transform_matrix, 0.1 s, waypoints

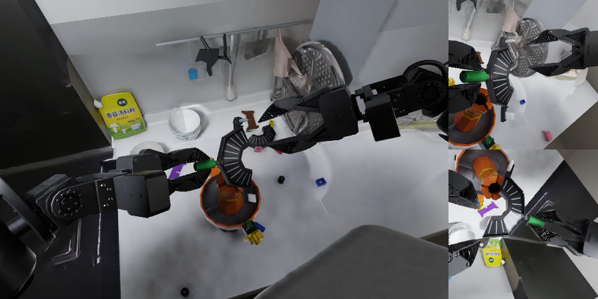R 424 -85 367, 31 77 -56, 69 22 69, 47. L 394 52 345, 31 -79 -53, -79 9 -60, 17. Camera 143 81 766, 54 -15 -83, -26 -97 0
right matrix: -0.648 0.693 0.315 0.424 0.604 0.216 0.768 -0.085 0.464 0.687 -0.558 0.367; gripper: 0.047
left matrix: -0.523 -0.793 0.313 0.394 -0.612 0.093 -0.786 0.052 0.593 -0.603 -0.534 0.345; gripper: 0.017

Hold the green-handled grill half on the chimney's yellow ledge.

right matrix: -0.586 0.746 0.316 0.424 0.639 0.185 0.747 -0.084 0.499 0.640 -0.585 0.366; gripper: 0.043
left matrix: -0.469 -0.828 0.307 0.387 -0.590 0.034 -0.807 0.068 0.658 -0.559 -0.505 0.354; gripper: 0.000
